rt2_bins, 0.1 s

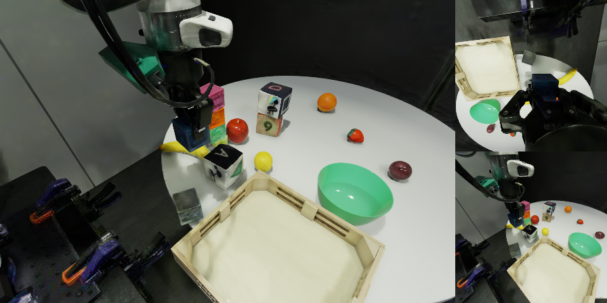R 438 -115 204, 3 1 -100, 16 99 2, 49. Camera 207 -422 474, 56 50 -66, 66 -75 -2

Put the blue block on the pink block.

0 143 136 140 128 128 127 229
